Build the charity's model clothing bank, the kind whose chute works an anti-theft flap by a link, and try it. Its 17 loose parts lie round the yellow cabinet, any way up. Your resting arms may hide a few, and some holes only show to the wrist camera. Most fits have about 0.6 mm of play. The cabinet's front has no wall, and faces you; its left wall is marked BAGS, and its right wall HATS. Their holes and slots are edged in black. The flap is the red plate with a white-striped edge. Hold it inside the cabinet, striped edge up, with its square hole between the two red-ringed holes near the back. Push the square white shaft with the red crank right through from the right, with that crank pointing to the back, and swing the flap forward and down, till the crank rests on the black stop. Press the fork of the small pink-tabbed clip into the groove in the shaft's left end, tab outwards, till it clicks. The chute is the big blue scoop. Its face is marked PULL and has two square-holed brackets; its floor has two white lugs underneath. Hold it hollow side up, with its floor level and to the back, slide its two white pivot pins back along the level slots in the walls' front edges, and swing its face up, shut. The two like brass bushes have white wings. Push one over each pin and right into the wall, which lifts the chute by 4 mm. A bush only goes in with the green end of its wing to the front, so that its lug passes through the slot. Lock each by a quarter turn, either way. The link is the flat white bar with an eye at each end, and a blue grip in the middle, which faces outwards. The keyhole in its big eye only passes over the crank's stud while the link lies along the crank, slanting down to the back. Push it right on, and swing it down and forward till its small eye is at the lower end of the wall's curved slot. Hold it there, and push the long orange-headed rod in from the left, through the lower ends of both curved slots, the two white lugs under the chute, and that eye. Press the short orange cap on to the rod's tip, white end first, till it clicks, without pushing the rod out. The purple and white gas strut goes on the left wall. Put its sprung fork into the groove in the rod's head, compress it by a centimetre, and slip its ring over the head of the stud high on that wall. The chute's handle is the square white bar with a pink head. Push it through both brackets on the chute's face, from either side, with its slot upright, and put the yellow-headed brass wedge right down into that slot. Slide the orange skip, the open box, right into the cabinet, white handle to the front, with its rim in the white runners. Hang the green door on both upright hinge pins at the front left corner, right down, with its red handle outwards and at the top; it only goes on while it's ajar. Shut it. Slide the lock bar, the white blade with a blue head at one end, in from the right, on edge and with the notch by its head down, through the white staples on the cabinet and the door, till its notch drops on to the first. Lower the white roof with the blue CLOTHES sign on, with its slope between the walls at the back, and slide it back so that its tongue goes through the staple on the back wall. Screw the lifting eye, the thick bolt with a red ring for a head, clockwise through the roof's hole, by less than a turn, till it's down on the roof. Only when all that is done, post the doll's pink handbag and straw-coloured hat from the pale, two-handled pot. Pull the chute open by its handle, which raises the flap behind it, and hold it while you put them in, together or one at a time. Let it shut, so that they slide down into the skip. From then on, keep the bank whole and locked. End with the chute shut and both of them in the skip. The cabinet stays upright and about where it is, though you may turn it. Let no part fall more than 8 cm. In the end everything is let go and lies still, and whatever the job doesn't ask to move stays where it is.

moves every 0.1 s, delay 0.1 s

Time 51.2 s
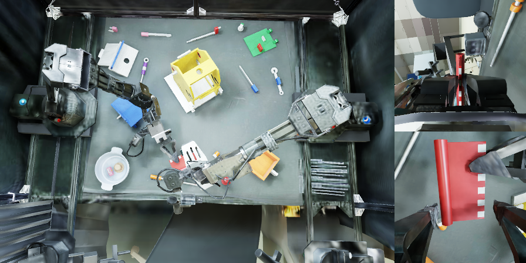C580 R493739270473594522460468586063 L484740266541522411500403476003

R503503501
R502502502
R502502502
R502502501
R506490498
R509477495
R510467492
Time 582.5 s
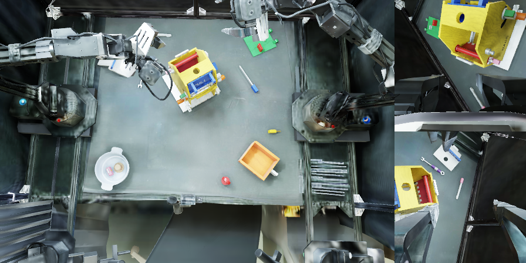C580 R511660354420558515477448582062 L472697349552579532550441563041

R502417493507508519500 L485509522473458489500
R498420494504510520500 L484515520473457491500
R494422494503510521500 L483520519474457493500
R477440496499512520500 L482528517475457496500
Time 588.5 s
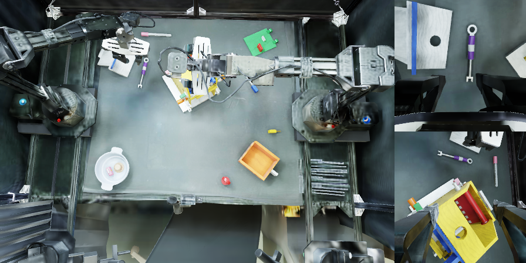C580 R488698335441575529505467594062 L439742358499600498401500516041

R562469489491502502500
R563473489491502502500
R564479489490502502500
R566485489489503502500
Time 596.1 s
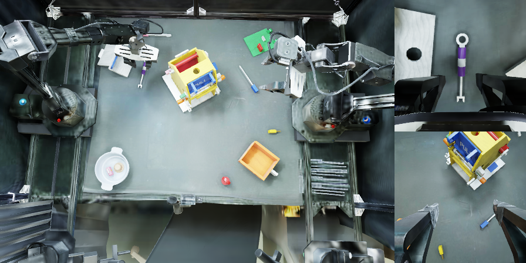C580 R542685323432573509514500599063 L445757360499600498401499516041

R497505502 L500508498
R497505501 L500509497
R497504502 L500509497
R497505502 L499509497
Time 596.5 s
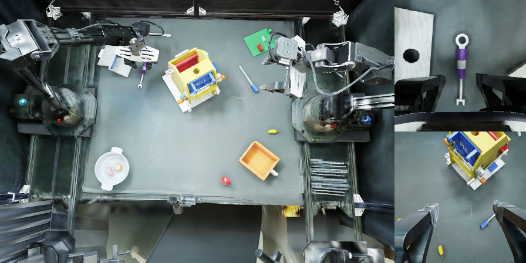C580 R542685323432573509514500599063 L445760360499600498401499516041

R497505502 L500509498
R497505501 L500509498500502501500
R497505502 L500508497
R497505501 L499508497
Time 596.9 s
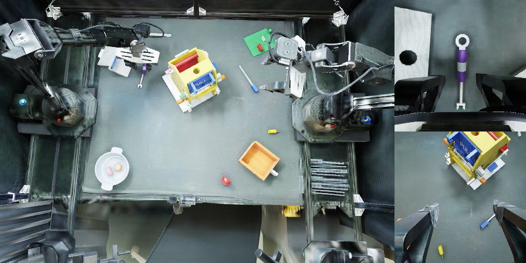C580 R542685323432573509514500599063 L445762360499600498401499516041

R497505502 L500509497
R497505501 L500508498
R497505502 L500508498
R497504502 L500509497500502501500
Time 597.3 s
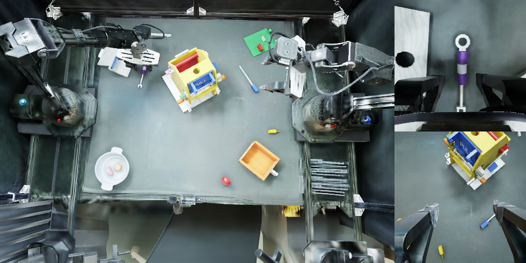C580 R542685323432573509514500599063 L445765360499600498401499516041

R497505502 L499508497
R497505501 L499506497
R497504502 L500505498
R497505502 L500505498
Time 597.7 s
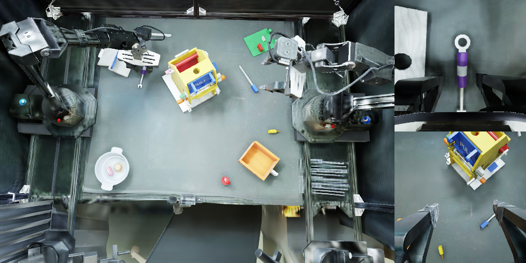C580 R542685323432573509514500599063 L445767360498600499401499517041

R497505502 L499506497
R497505501 L500500500500500500500
R497505502
R497505502
R497505502
R497505502 L500501499500501500460
R497505502 L500501499500500500460
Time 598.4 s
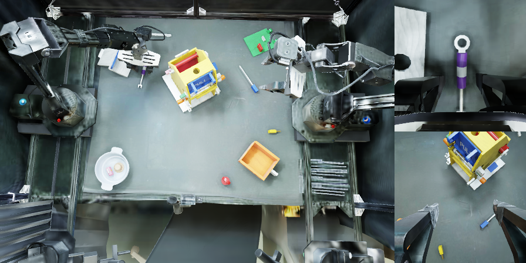C580 R542685323432573509514500599063 L445767360499600499401499517034

R497505502 L500500500500500500474
R497505502 L499500499500500500488
R497505502 L499501498500500501488
R497505502 L499500499500500500489
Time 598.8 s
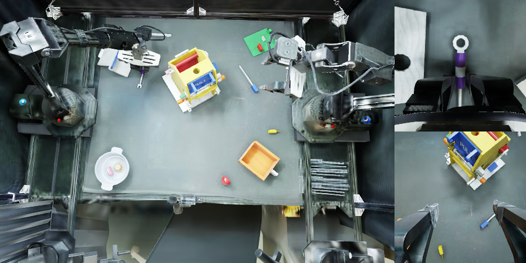C580 R542685323432573509514500599063 L445767360499600499401499517012

R497505502
R497505501
R497505502
R497505502
R497505502
R497505502
R497505501
R497505501
R497505502
R497504502
R497505502
R497505502
R497505502
R497504501
R497505502
R497505502
R497505502
R497506502
R497505502
R497504502
R497506502
R497504502
R497505502
R497505501
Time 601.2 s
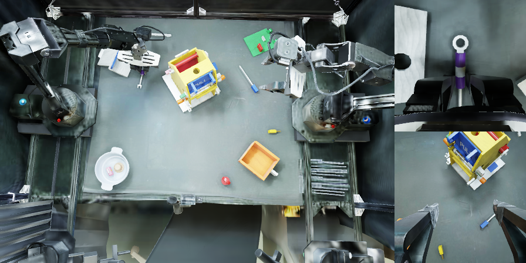C580 R542685323433573509514500599063 L445767360499600499401499516012

R497504501
R498504501
R498503502
R499501502 L500495499
R500500501500500500500 L500490498500501501490
L501480499
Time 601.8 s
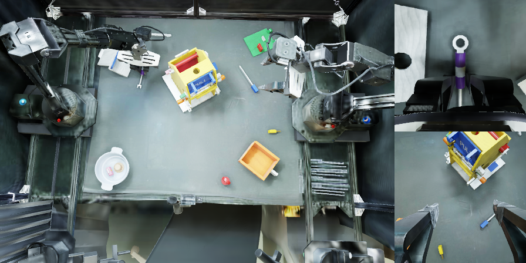C580 R542685323433574509514500599063 L445766359498600499401498517012

L503472502501500498490
R499501502 L511463506503500494490
L518458508505500490490
L530449509508500483490
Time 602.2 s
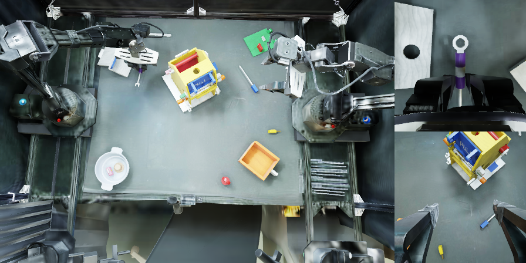C580 R542685323433573509514501599063 L445758359500600499402500517012

L537444509510500478490
L541438508512501475490
L541435507512501473490
L539432504511500472490
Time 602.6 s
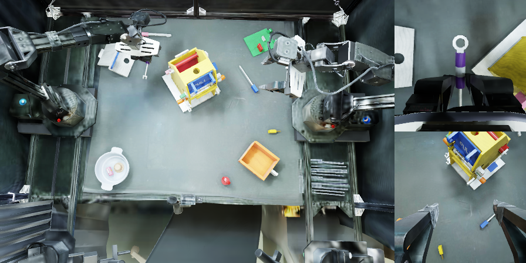C580 R542685323433573509514501599063 L456740361524597510404521519012

L538430501511500471490
L534428497510500471490
L532426495509500471490
L528426492507501471490
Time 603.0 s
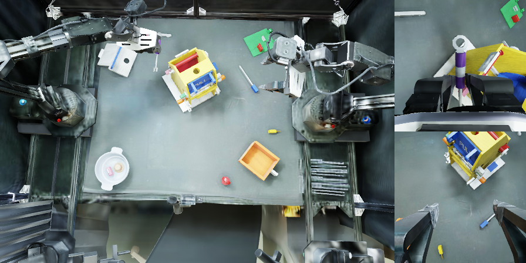C580 R542685323433574509514500599063 L468718359553582520416548525012

L525425490507501471490
L522423487507501470490
L519424484506501470490
L515423482504502469490
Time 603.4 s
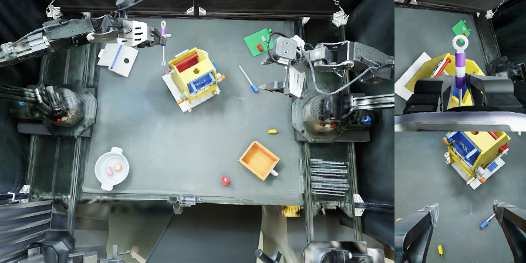C580 R542685323433574509514500599063 L476694355577559524436571530012

L511424481503502469490
L506424479502501467490
L502427477500502467490
L498432475497502465490
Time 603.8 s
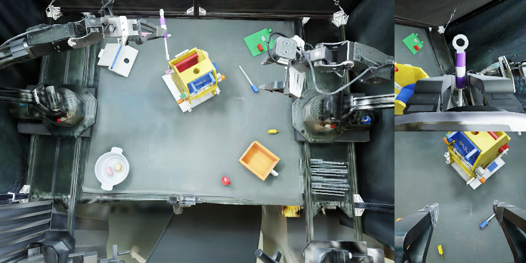C580 R542685323433574509514500599063 L479668346594525523468589533012

L494434477494501464490
L492447480489500464490
L492459484486499464490
L498495491485495471490
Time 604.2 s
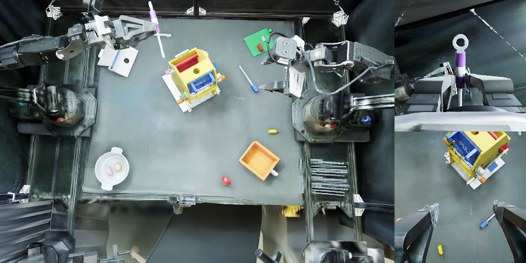C580 R542685323433574509514500599063 L477646338597485521510597524012

L504527497483491478490
R494504499508496496500 L510554501485489489490
R487509498516491493500 L511564502489489496490
R471519493526483488500 L509569503494489503490
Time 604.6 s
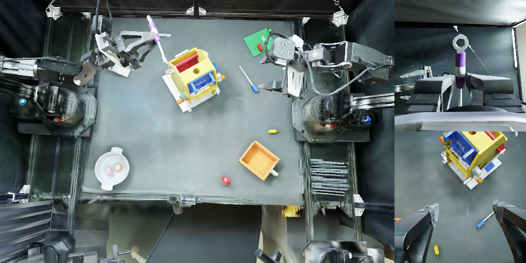C580 R541686324435575512512494599063 L477655335588467534532594507012

R459527492533479485500 L507569502498490506490
R450534491536477484500 L504569500501491509490
R447534492536477485500 L501570500503491511490
R446534493535478486500 L496570499506492513490
